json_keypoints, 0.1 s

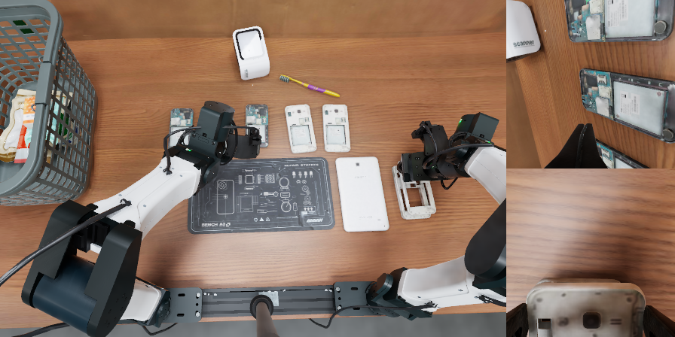R 304 -386 36, 28 1 -96, 3 -100 0, 69. L 397 93 101, 67 -15 -73, -72 9 -68, 0. Camera 63 32 783, 32 -1 -95, -3 -100 0
{"right": {"points": [270.8, -386.5, 151.1, 302.8, -341.4, 35.7, 305.8, -430.3, 36.1]}, "left": {"points": [316.6, 110.4, 187.9, 389.8, 93.8, 93.7, 404.2, 92.0, 107.3]}}

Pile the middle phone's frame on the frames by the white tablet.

{"right": {"points": [265.1, -383.1, 137.8, 294.6, -341.6, 22.4, 296.5, -419.7, 21.2]}, "left": {"points": [316.8, 110.4, 188.0, 389.8, 93.8, 93.7, 404.3, 91.9, 107.3]}}
